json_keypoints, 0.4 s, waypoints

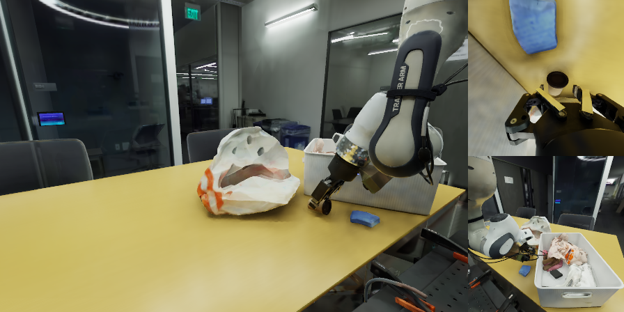R 442 50 33, 42 14 -89, -28 96 2, 71. Camera 2 560 341, 86 -45 -25, -46 -89 -1
{"arm": {"points": [391.4, 32.5, 140.5, 455.1, 6.2, 32.3, 429.6, 93.1, 34.1]}}

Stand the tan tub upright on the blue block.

{"arm": {"points": [397.4, 29.7, 128.6, 463.8, 3.8, 22.1, 437.7, 90.0, 22.9]}}
